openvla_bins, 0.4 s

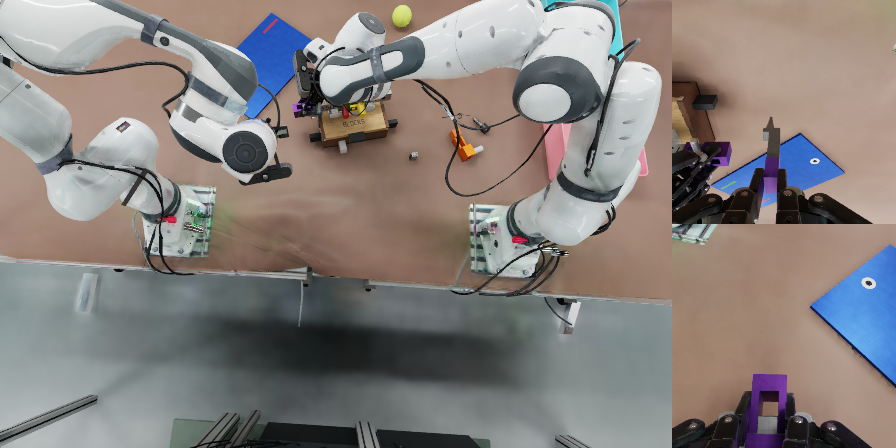R -103 -352 1018, -52 27 81, -18 -96 20, 27. L -188 -235 859, -11 -33 94, -98 20 -5, 12. Camera 1035, 0 -22 -98

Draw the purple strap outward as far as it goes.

128 128 128 128 128 128 0 128 128 128 128 128 128 0
